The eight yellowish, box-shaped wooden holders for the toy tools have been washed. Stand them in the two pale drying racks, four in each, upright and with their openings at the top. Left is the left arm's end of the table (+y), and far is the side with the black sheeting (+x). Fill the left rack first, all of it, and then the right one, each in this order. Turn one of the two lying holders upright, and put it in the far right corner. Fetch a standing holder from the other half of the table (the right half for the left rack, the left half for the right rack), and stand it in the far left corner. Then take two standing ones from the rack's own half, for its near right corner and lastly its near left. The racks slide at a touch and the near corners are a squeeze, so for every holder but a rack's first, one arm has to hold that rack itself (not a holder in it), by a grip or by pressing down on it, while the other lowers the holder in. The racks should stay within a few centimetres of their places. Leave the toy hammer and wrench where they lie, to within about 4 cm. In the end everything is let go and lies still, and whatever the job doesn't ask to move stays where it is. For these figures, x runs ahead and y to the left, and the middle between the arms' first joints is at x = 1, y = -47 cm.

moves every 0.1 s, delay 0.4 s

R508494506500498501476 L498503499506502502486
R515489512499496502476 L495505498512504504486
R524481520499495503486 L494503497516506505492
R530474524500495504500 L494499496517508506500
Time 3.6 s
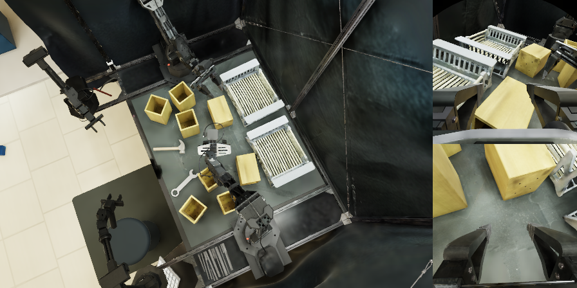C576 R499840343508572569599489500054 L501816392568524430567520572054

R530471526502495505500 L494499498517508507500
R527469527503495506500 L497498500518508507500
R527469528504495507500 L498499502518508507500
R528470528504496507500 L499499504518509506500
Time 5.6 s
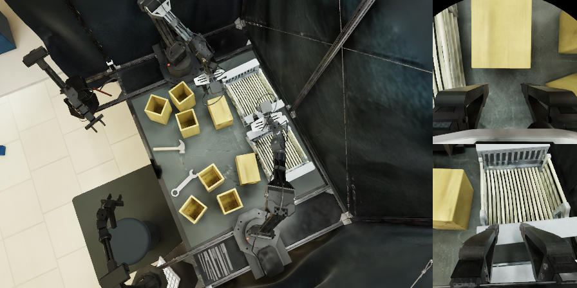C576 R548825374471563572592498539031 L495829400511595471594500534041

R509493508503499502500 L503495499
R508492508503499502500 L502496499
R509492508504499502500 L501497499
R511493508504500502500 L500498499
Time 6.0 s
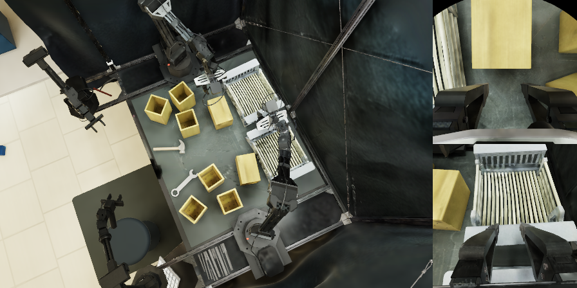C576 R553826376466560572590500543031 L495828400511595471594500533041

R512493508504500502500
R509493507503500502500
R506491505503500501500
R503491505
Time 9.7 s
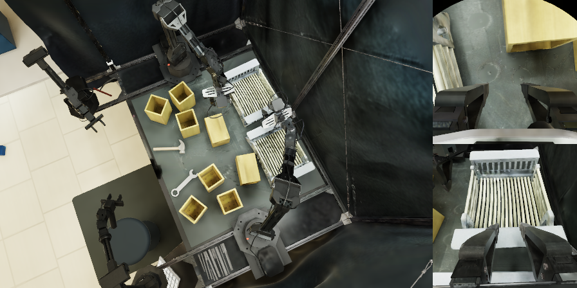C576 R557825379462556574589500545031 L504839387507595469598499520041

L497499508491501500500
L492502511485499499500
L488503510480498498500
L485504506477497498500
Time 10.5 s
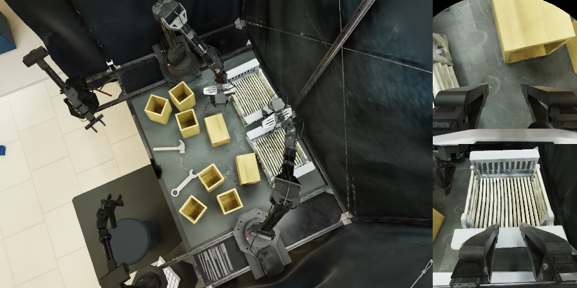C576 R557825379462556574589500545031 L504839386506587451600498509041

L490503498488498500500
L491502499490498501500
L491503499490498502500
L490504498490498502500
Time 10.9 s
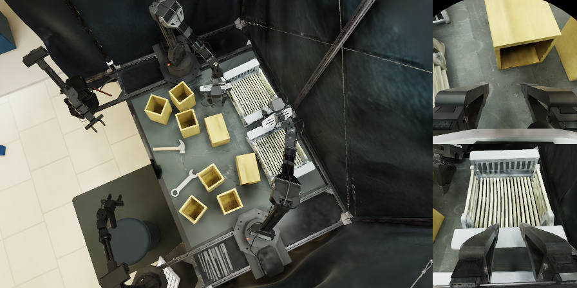C576 R557825379462556574589500545031 L501841386509575435599498511041

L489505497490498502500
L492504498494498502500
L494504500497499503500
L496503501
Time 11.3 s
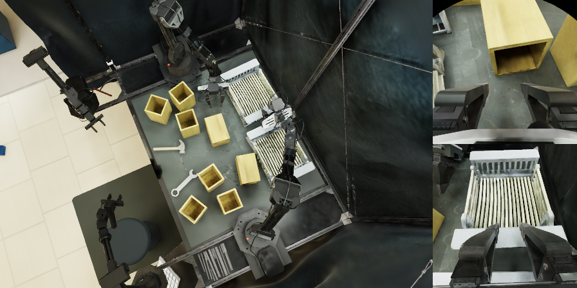C576 R557825379462556574589500545031 L499841385512566426599497513041

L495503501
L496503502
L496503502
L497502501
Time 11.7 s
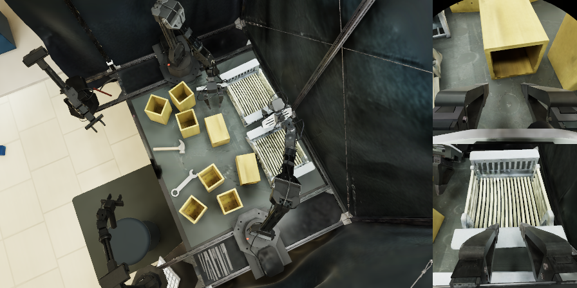C576 R557825379462556574589500545031 L498841384513562422599498514041

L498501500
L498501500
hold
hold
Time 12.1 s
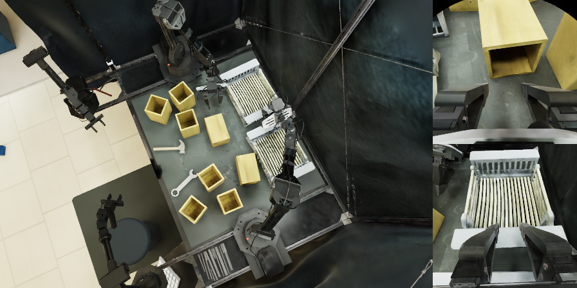C576 R557825379462556574589500545031 L497842384512561422599499514041

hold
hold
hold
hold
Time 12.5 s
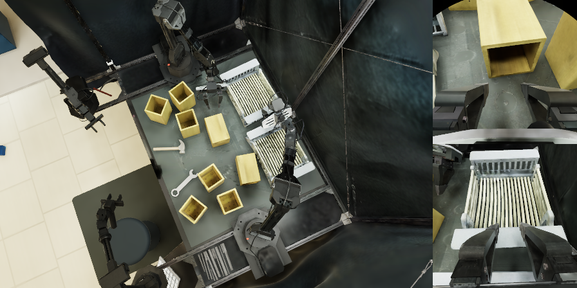C576 R557825379462556574589500545031 L496842384511561422599500514041

hold
R499507500 L507499493500493500506
R499513500 L514499487500486500506
R499518500 L515503481500486500500
R499525498 L515506478500488500500
R498527496497500502500 L515511474500492500500
R498526496497500502500 L514515471499496500500
R499525496497500502500 L513518470
R498523496497500501500 L513517470
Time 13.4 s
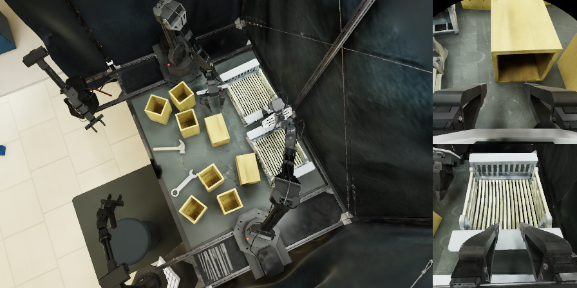C576 R558825380463554576589498545031 L500843380522562424596500527046

R499522496497500501500 L509510478
R499522495497500501500 L506503485
R499520495497500501500 L504497492
R499520495496500501500 L503495495
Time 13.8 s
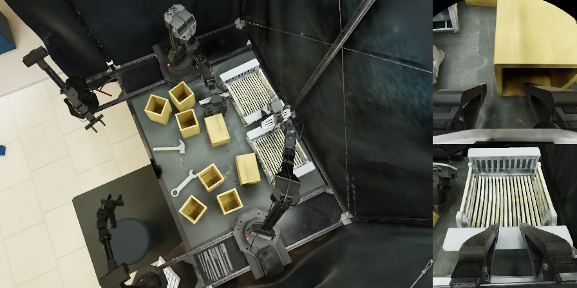C576 R557830381462554575589499546031 L504850372525563426595500532046

R499518495496500501500 L502494496
R499515495497500501500 L502493496
R499513496 L501494496499501498460
R500513496 L502493497499501498460
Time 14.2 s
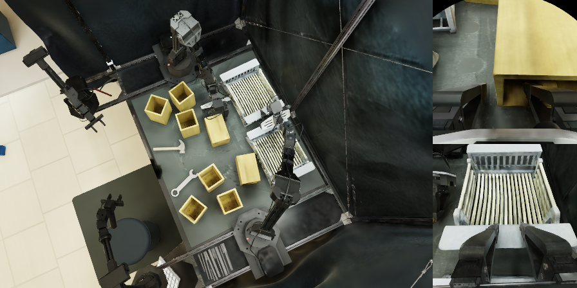C576 R557832380462554575589499546031 L505853369525563426594501533046

R499514495497500501500 L502493496499500498468
R500514496497500501500 L501493496499501498488
R500513496 L502493496498501498493
R499512496 L501494497498501499493
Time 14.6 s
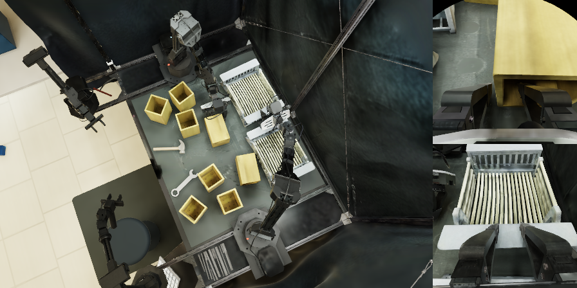C576 R557833381462554575589499546031 L505853369525563426595500533022

R499511496 L503495497498500499493
R500511496 L503482498
R499511496 L502472498
R499511496 L502475499
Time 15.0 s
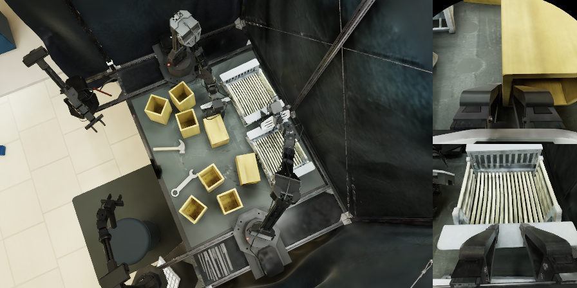C576 R557833380462553575589500545031 L505853368525563426595500532007

R500512496 L501479500
R499512496 L499481500
R499511496 L501481499
R499511496 L500484499
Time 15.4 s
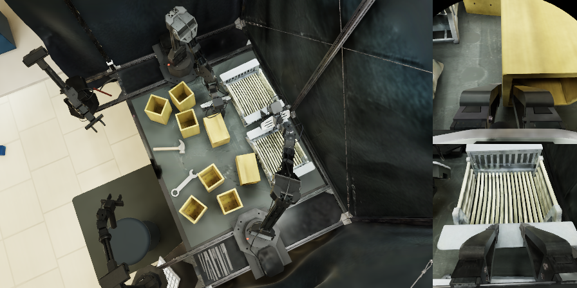C576 R557833380462553575589500545031 L505847368525562425595500532008

R500512496 L501487499
R500511496 L501490499
R500512496 L501492499
R500512496 L501491499
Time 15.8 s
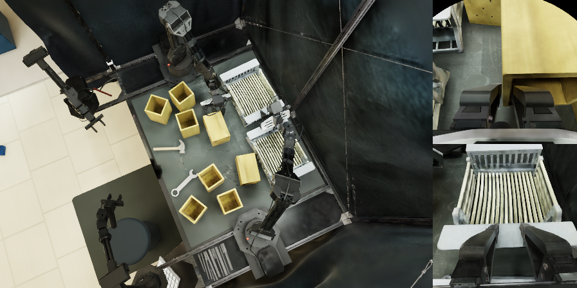C576 R557833380462553575589500545031 L505840368525561425595500532008

R499513496 L501491499
R499513496 L501492499
R499511496 L501495499
R499511496 L502497499
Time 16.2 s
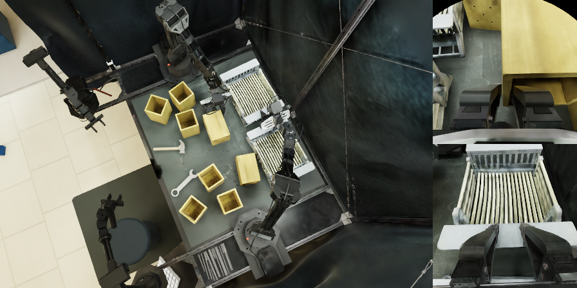C576 R557833380462553575589500545031 L505837368525562425595500532008

R499511496 L502499499
R500512496 L502500499
R500511496 L502500499
R499512496 L502499499
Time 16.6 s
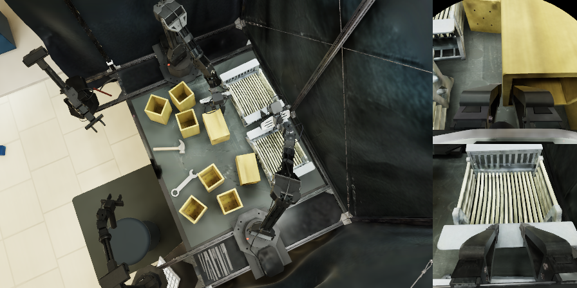C576 R557833380462553575589500545031 L505835368525561425595499531008

R500512496
R499511496
R499512496
R499512496
R499512496
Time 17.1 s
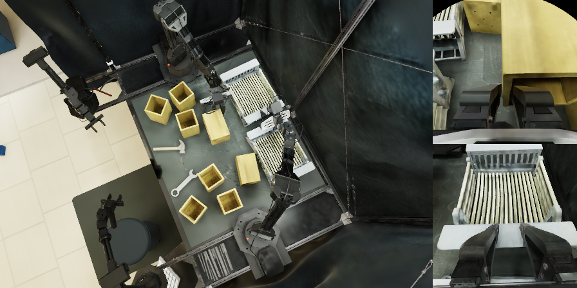C576 R557833380462553575589500545031 L505834368525561425595499531007

R499511496 L503497504498495505493
R499512496 L506492509496490509493
R499512496 L507487513494487512493
R499512496 L508485515493485513493
R499511496 L507485516493485513493
R499513496 L504487517493485514493
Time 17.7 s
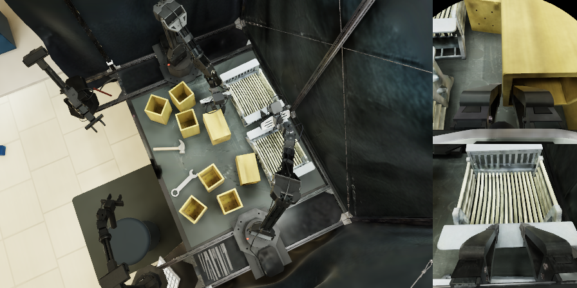C576 R557833380462553575589500545031 L505834368525562425594504535007

R499512496 L502489517494485514493
R499512496 L501490518494485514493
R499512496 L500490518494485514493
R499512496 L500490518494485514493
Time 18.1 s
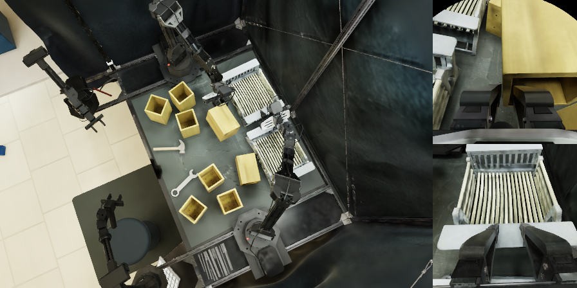C576 R557833380462553575589500545031 L508828371529559425583524550007

R500512496 L501491517494485514493
R500512496 L501491517494485514493
R499512496 L501493517494485514493
R500511496 L501494517495485514493
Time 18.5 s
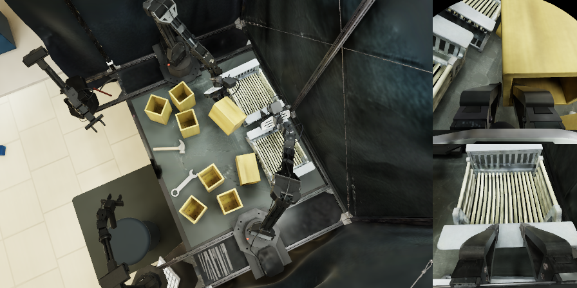C576 R557833380462553575589500545031 L509822376532558425565544562008

R499512496 L502496517495485514493
R500511496 L502496517495485513493
R499512496 L502498517495485514493
R499511496 L503499517496485514493
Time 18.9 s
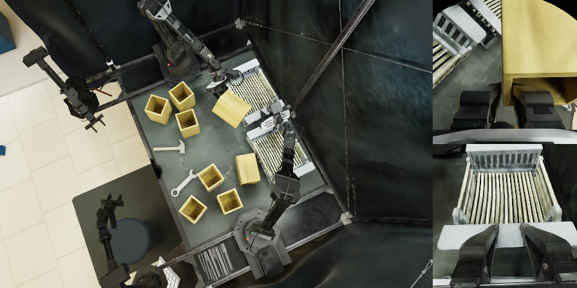C576 R557833380462553575589500545031 L509817380536557426542561567007

R500512496 L505500516496485514493
R500512496 L506499515496485514493
R500511496 L509498513496485514493
R499513496 L513495511496485513493
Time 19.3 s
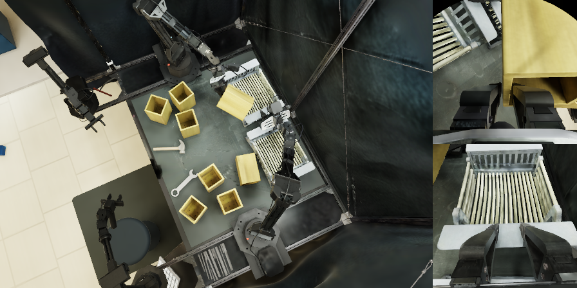C576 R557833380462553575589500545031 L509814384538558428516573567007

R499513496 L516493509495485513493
R499513496 L518493508495485513493
R500511496 L519495507496485514493
R499511496 L521495506496485514493
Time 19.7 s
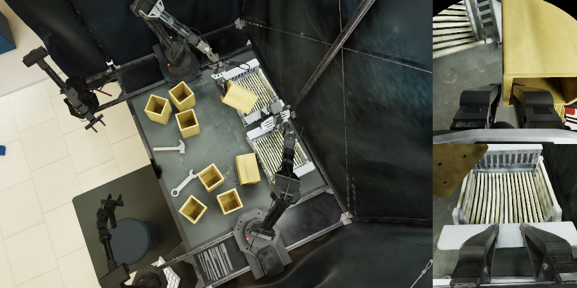C576 R557833380462553575589500545031 L510813388539561431488578562007

R499512496 L522495504496485514493
R499512496 L523495504496485514493
R499512496 L523494503496485514493
R499512496 L524494503496485514493
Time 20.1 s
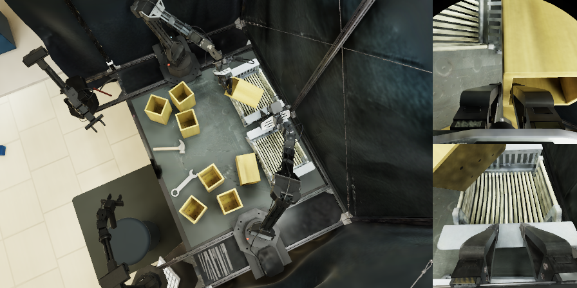C576 R557833380462553575589500545031 L515810389540563434462577551007

R499512496 L524494503496485514493
R500511496 L524495503496485514493
R499513496 L524495503496485514493
R499512496 L525495503496484514493
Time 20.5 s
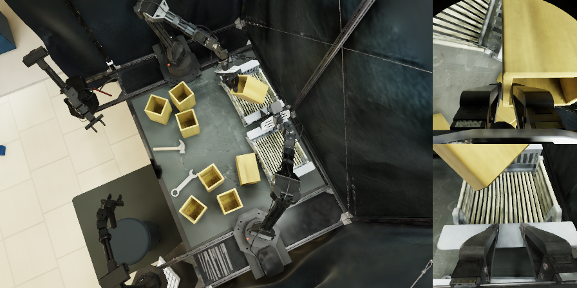C576 R557833380462553575589500545031 L522807389539566436438570535008

R500511496 L525496503496484514493
R500511496 L525496503496485514493
R499511496 L524496503495485514493
R500512496 L524497503495485514493
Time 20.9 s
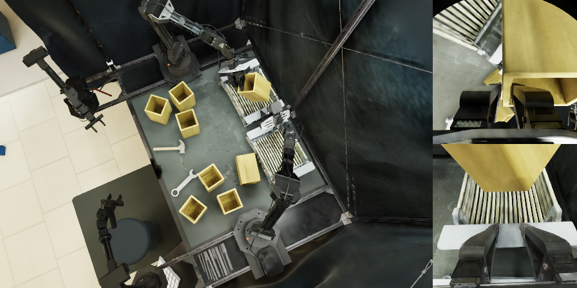C576 R557833380462553575589500545031 L528804389537570439420558517008

R500512496 L524497503496485514493
R499512496 L524497503496484514493
R500511496 L523497503496484514493
R499513496 L522498503496486513493
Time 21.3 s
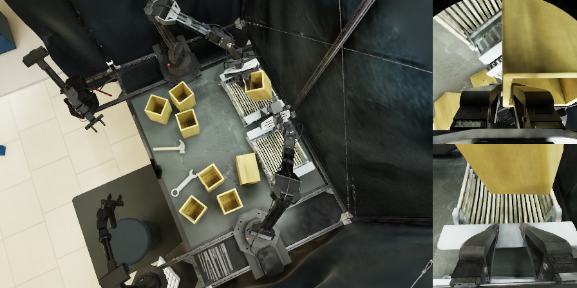C576 R557833380462553575589500545031 L536802388535573441409541497008

R500512496 L517499503497490509493
R499512496 L515501503498492507493
R499513496 L514501503498492506493
R499512496 L513502503498492506493
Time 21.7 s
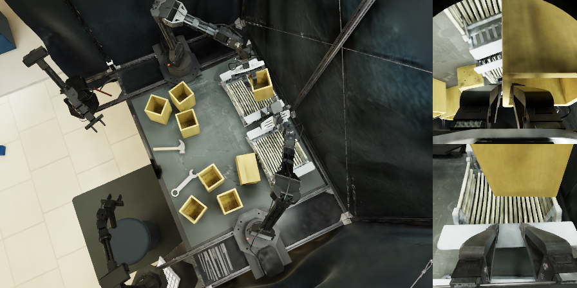C576 R557833380462553575589500545031 L542800388532575442405522477008

R499513496 L512502504499493505493
R499511496 L511503503499493505493
R499512496 L512504504498493505493
R499511496 L511506503498494505493
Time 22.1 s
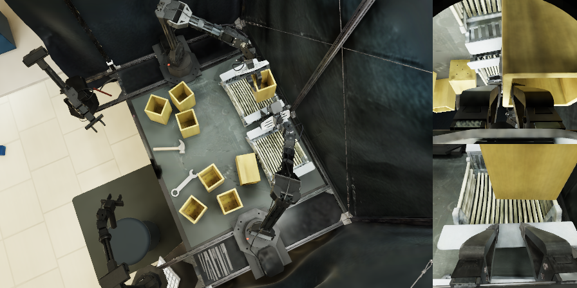C576 R557833380462553575589500545031 L546800388529576443406511466008

R499512496 L509503503499496503493
R499512496 L507501504
R499512496 L505501503
R499513496 L504501504
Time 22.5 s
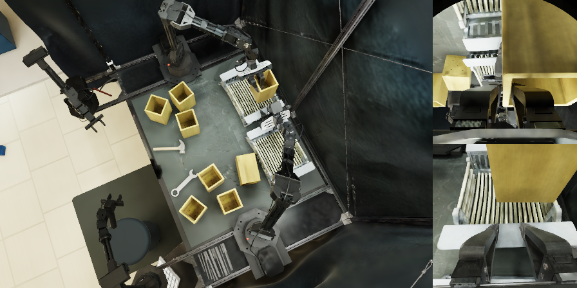C576 R557833380462553575589500545031 L549801387528577443409503459008

R499512496 L504501504
R499511496 L504501504
R499513496 L504501503
R499513496 L502501502
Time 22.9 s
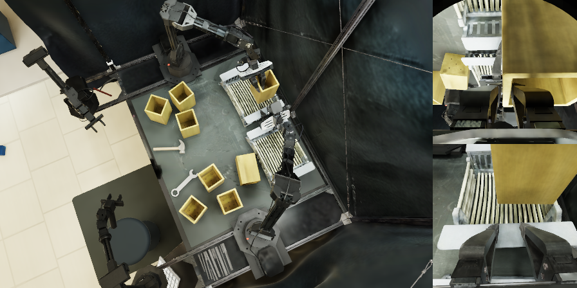C576 R557833380462553575589500545031 L550801388527577443409501458008

R499513496
R499513496
R499513496
R499513496
R499513496 L504508496
